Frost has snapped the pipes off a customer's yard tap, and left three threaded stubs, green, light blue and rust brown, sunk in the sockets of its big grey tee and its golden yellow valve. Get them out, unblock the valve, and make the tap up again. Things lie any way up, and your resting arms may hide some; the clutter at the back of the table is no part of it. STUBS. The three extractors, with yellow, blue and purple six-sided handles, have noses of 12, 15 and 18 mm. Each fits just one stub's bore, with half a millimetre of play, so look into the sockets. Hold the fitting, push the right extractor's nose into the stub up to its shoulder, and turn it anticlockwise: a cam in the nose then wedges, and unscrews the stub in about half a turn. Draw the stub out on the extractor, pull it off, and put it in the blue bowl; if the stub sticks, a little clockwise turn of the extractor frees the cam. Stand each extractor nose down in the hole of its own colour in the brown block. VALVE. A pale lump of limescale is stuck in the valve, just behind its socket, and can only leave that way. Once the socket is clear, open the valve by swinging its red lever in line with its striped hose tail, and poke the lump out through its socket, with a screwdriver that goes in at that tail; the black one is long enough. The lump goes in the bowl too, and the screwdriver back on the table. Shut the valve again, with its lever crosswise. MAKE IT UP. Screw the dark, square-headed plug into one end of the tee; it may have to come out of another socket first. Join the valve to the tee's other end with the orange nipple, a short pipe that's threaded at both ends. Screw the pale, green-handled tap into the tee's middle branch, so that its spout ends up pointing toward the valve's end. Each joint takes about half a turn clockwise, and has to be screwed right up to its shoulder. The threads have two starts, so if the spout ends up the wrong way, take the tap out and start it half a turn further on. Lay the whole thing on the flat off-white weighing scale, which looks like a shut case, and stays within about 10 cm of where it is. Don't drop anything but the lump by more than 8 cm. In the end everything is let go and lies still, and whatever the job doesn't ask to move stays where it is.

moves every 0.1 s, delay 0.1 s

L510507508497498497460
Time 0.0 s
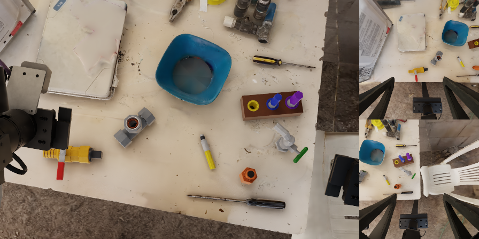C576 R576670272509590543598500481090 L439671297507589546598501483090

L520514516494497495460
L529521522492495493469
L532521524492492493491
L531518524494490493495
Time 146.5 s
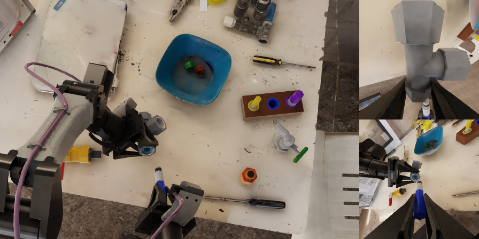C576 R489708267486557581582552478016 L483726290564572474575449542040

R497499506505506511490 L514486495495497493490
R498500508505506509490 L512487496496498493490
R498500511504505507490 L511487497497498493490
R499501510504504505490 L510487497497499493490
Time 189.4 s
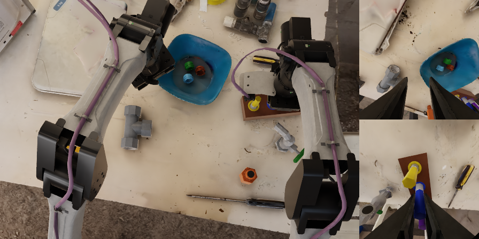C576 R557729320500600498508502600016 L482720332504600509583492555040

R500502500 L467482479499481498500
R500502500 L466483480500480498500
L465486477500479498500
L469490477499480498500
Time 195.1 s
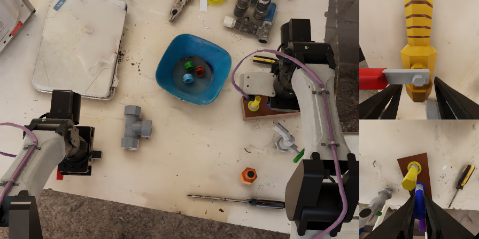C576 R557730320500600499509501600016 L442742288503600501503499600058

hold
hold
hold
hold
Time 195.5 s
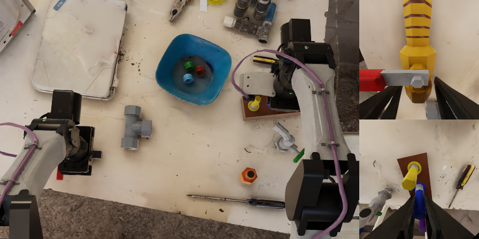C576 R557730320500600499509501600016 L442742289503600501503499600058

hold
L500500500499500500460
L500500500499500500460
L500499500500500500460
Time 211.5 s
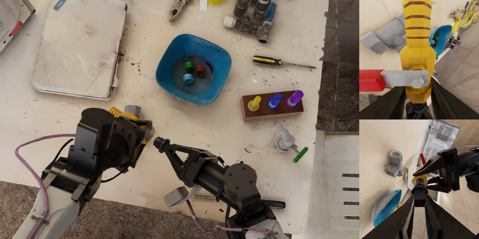C576 R493709288421522557462409484018 L482714297553571547529433568040

R502498494
R502498494
R502498495
R501499497
hold
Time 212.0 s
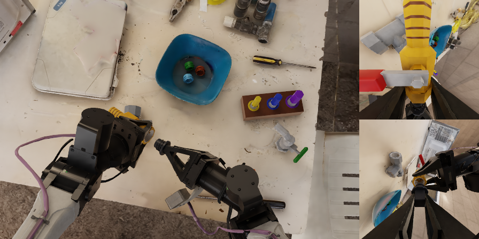C576 R493709287420522556463409483018 L482714297553571547529433568040

hold
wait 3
L492503500497500505490
L484507500495500509490
L473511497492500516490
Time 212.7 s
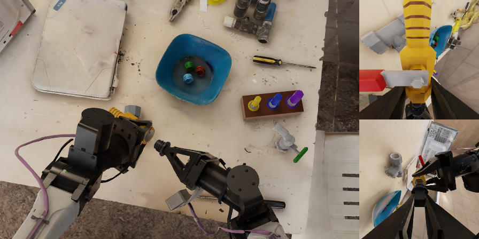C576 R493709287420522556463409483018 L481714297552572546530434569040

L465513497491501520490
L459515493488503523490
L456517487485504525490
L455521481482506525490
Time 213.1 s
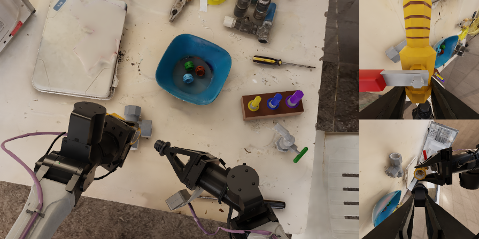C576 R493709287420522556463409483018 L472717297540582542538444573040

L456523476480508525490
L457528472479509523490
L458530469478510522490
L468523474482508516490
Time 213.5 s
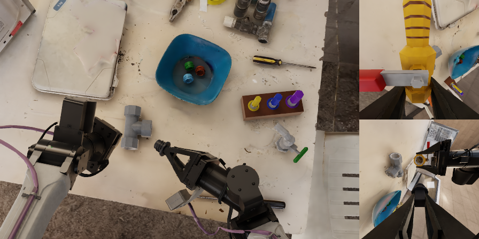C576 R493709287420522556463409483018 L460723293523593528551464578040

L469521473482509515490
L469519472481509515490
L473516475483508513490
L475517474483507511490
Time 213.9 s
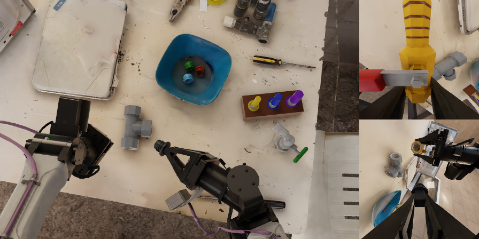C576 R493709287420522556463409483018 L452730288513598515560481578040

L478516475484507509490
L481515476485506508490
L485517477486505507490
L489518479488504506490
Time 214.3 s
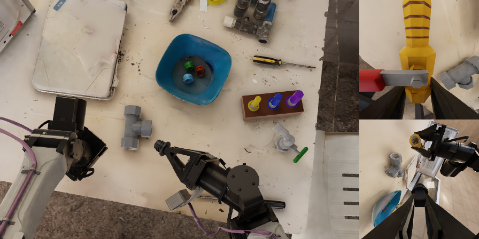C576 R493709287420522556463409483018 L448733286507599508564490576040

L490519479489503505490
L491519479489502504490
L492514482490501504490
L492513483491501504490
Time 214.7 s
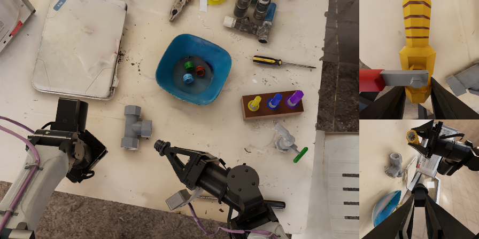C576 R493709287420522556463409483018 L447737285505600505566493575040

L493513483491501504490
L493515482491501503490
L493513481490501503490
L493511481490501503490
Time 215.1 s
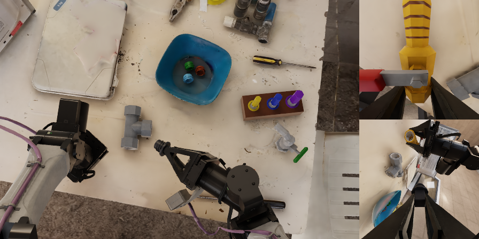C576 R493709287420522556463409483018 L447740285505600505566493574040

L493510482490500503490
L493509481490500503490
L493509480490500503490
L493508480490500503490
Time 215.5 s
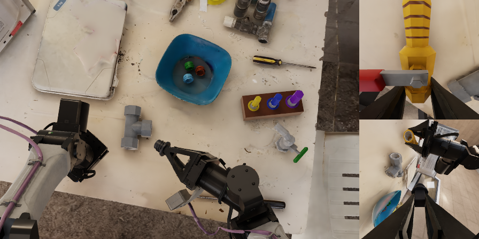C576 R493709287420522556463409483018 L447740286505600506566492574040

L493507480490500503490
L493507480490500503490
L493507480490500503490
L494506482491501503490
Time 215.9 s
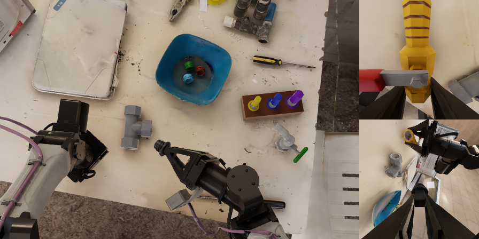C576 R493709287420522556463409483018 L446741285505600505566493575040

L496504484492501503490
L497501489495501502490
L499500494
L500500497
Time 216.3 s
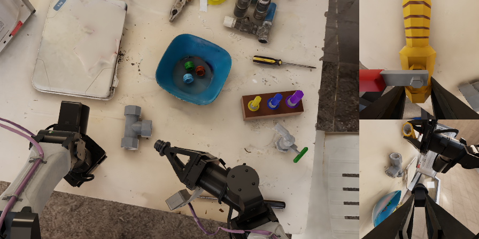C576 R493709287420522556463409483018 L445742282502600498567500575040

hold
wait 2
L501500499500500499522
L501500499500500499522
L501500499500500500520
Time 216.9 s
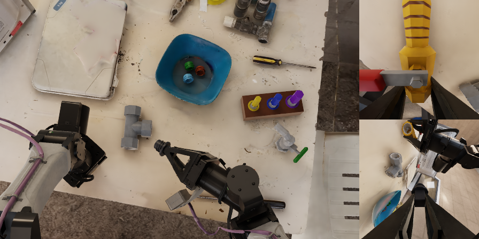C576 R493709287420522556463409483018 L445742281502600498567500574050

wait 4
L500499502
L500494502
L500489502
L500477503
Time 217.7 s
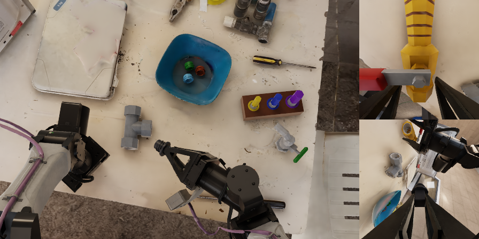C576 R493709287420522556463409483018 L445742281502600497567501574061

L500467504
L503463509501504499500
L506466510500508500500
L511477510499515500500
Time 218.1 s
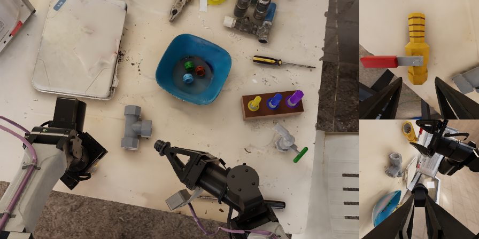C576 R493709287420522556463409483018 L445734282502600499568499574061

L516486510499521500500
L518493512499524500500
L519496514499525500500
L520497517500527500500
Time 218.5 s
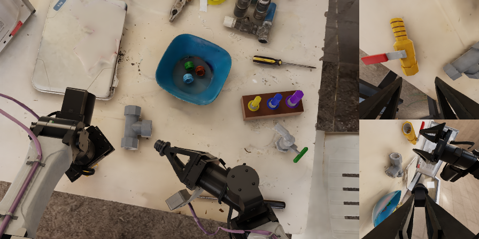C576 R493709287420522556463409483018 L450729285502600499580499560061

L522496519501528500500
L523496519501528501500
L523497518501527501500
L523498517501526501500
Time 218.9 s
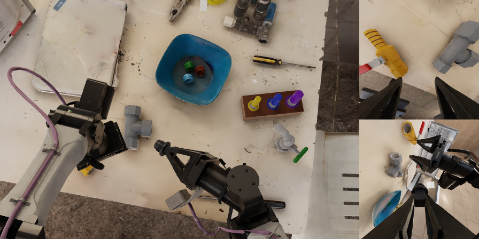C576 R493709287420522556463409483018 L457728289501600498593499536061

L521499515501524500500
L516499513501519500500
L514499511501517500500
L513499510501514500500
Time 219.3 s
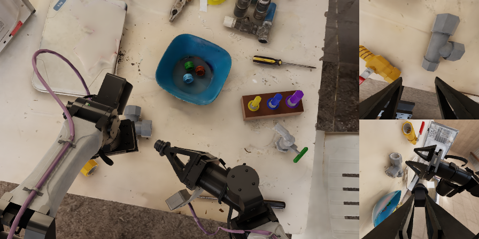C576 R493709287420522556463409483018 L463728292500600499599500513061

L513499510501513500500
L513499510500512500500
L512499510500511500500
L512499510501511500500
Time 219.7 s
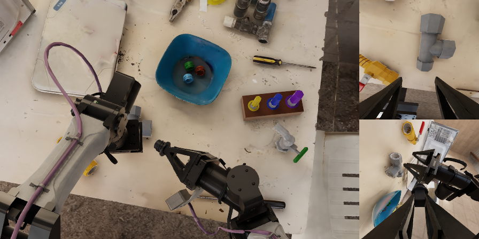C576 R493709287420522556463409483018 L466728293500600499600500503061

L511499508501510500500
L509499507501507500500
L506500507501505500500
L504500507500503500500
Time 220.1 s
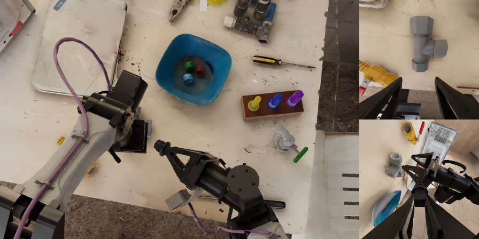C576 R493709287420522556463409483018 L468728294500600499600500495061

L504500507
L504500507
L504499507
L503499505
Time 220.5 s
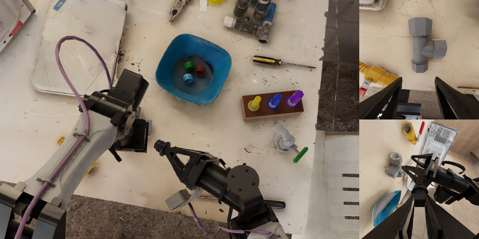C576 R493709287420522556463409483018 L468728294500600499600500494061

L502500503
hold
hold
hold
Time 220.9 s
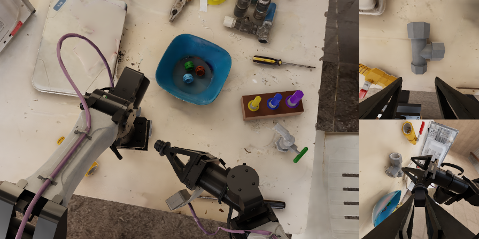C576 R493709287420522556463409483018 L469728295500600499600500493061

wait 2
L501508500
L500516500501499500500
L500523501
L499527499
L499524499
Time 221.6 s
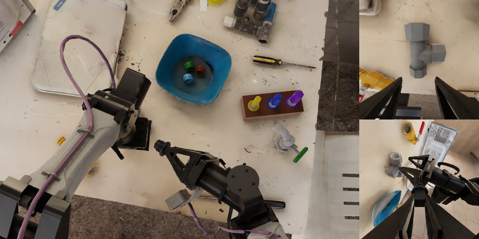C576 R493709287420522556463409483018 L469732296500600499600500493061

L499521499
L499517500
L499516499
L498515498
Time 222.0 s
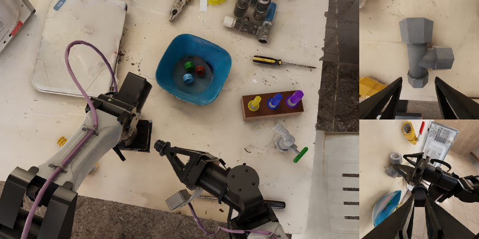C576 R493709287420522556463409483018 L469737296500600500600500493061

L498513497
L498513497
L498514497
L497513496
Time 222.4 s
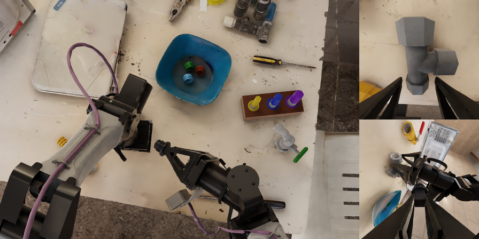C576 R493709287420522556463409483018 L470739296500600500600500493061

L497510495
L497507496
L497505496
L497505495
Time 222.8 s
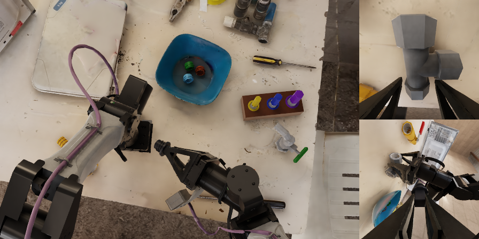C576 R493709287420522556463409483018 L470741297500600501600500493061

L497505495
L497504496
L498502498
L499501500
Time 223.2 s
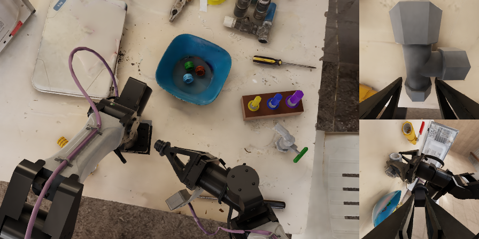C576 R493709287420522556463409483018 L469742295500600500600500493061

hold
hold
hold
L500500500500500500460
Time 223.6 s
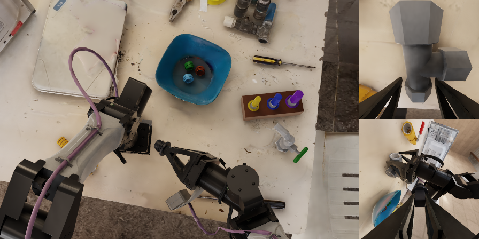C576 R493709287420522556463409483018 L469742295500600500600500493061

L500500500500500500460
L500500500500500500460
L500500500500500500461
L500500499500500500461
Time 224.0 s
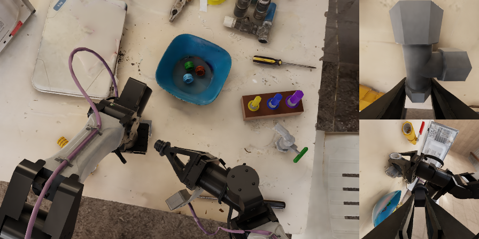C576 R493709287420522556463409483018 L469742295500600500600500493040

L500500500500500500461
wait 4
R506495487497503499490 L500491500
R512490474494506498490 L500481500
R512490474493506498490 L500480500
R511500472489510496490 L502468499499499500490
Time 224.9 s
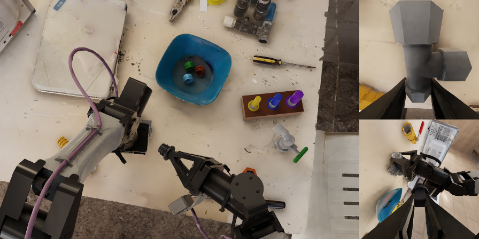C576 R496705283422522559462409484018 L469742295499600499600501493040

R511519470482514494490 L505458501499499499490
R507534472478519491490 L514457500495496497490
R503538481478522490490 L522462496491493496490
R502541490480527487490 L528472487485490496490
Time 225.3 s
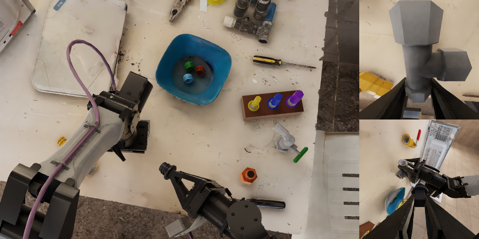C576 R495705272428530563459409496018 L469735294498600494600502496040

R505538492483530486490 L529482478478488497490
R508524493491531487490 L527488474476488499490
R510512495498532488490 L524487473477487500490
R512501494505532490490 L519485478482489500490
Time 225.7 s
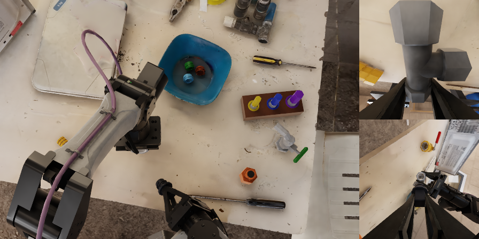C576 R493716265447550569448417520018 L477732291499597477600502505040

R513494493510532490490 L515484482486491499490
R502492503515530492490 L509486488491494499490
R492491513517527494490 L506488491493496499490
R492491517515522497490 L505489493495498498490
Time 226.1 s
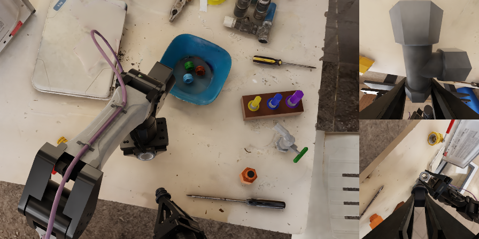C576 R491718261469550581443422526018 L480731287500594467599504512040

R491489517513517502490 L506490495496499498490
R490488517511512505490 L506490496497499498490
R488492515509509505490 L505490496497499498490
R488494513507507505490 L505491496497500498490
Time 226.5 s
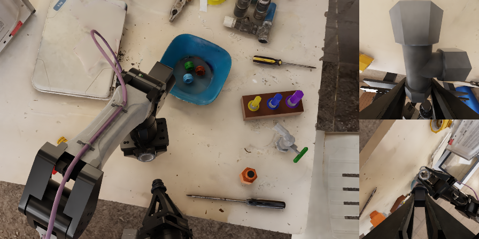C576 R488720265483543589443422527018 L480730287501594466599504513040

R489494511506506505490 L503494497
R489493510505505504490 L501497497
R491494509504505504490
R493495509504505504490
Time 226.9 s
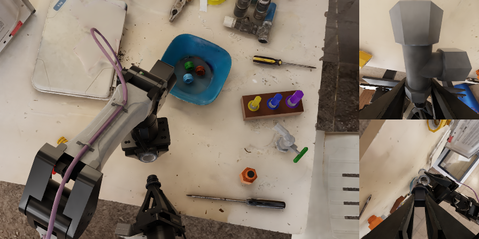C576 R485721267485539591446420526018 L482728286502593463599503514040

R495496510503505504490
R497496510503504504490
R497494509502504504490
R497494506502503503490
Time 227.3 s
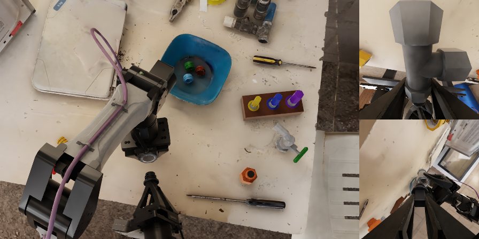C576 R484721269486538591448419526018 L481728286502593463599503514040

R497495504502502502490
R497496503502502502490
R497496503
R498497503
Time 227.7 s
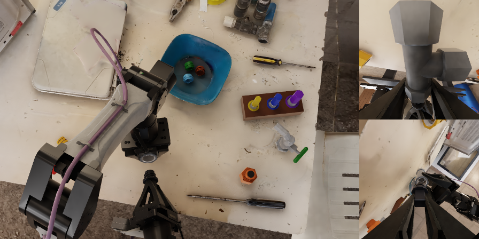C576 R484721270486537592449418526018 L481728286502593463599503513040

R499496503
R499496502
R500498501
hold
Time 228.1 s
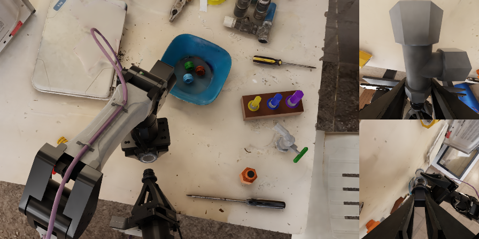C576 R484720271487536592450417525018 L481728286502593463599503513040

hold
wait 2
R500501503499500501490
R499501506
R499501506
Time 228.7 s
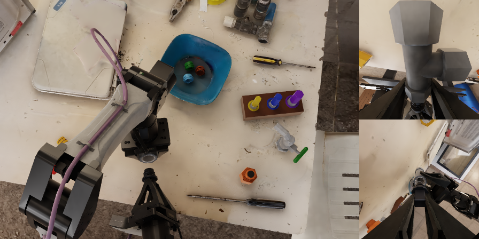C576 R484720271488536593451417526018 L481728286502593463599503513040

R497502507499500502490
R496503506498499503490
R496503508498499503490
R495503507498499503490
